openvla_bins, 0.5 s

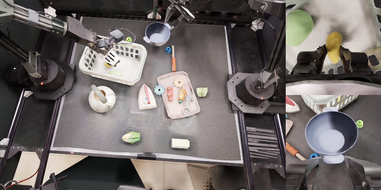R 126 -341 829, -58 61 54, -56 -78 27, 43. L -155 -167 842, 14 20 97, -74 -63 24, 23. Camera 772, 2 -34 -94

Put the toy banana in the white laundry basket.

119 135 153 128 128 128 0 129 127 128 128 128 128 0
